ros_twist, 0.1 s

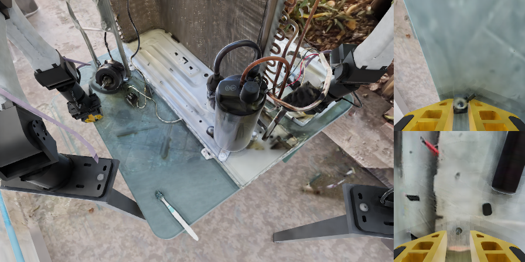R 379 -253 35, 19 27 -94, 79 -62 -1, 19. L 278 472 12, -1 -1 -100, 53 -85 0, 11. Camera -89 7 722, 44 12 -89, 13 -99 -7

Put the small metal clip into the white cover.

right_twist: {linear: {x: 0.024, y: -0.001, z: 0.084}, angular: {x: 0.00, y: -0.05, z: 0.00}}
right_gripper: {position: 0.019}
left_twist: {linear: {x: 0.000, y: 0.000, z: 0.000}, angular: {x: 0.00, y: 0.00, z: 0.00}}
left_gripper: {position: 0.008}
